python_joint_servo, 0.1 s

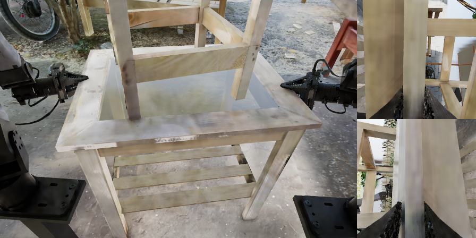R joints -22 133 64 4 -76 17, 423 -300 -8, 45 86 -24, 1 -27 -96, 25. L joints 30 139 67 -2 84 -16, 411 353 -10, 52 -85 -9, 3 -8 100, 20. Camera -185 12 388, 74 4 -67, 7 -100 2
right.servo_j([-0.377, 2.324, 1.114, 0.067, -1.324, 0.297])
right.gripper.move(0.025)
left.servo_j([0.524, 2.426, 1.174, -0.030, 1.470, -0.272])
left.gripper.move(0.020)

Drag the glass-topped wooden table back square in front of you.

right.servo_j([-0.420, 2.303, 0.978, 0.105, -1.464, 0.340])
right.gripper.move(0.009)
left.servo_j([0.510, 2.415, 1.184, -0.068, 1.449, -0.274])
left.gripper.move(0.008)
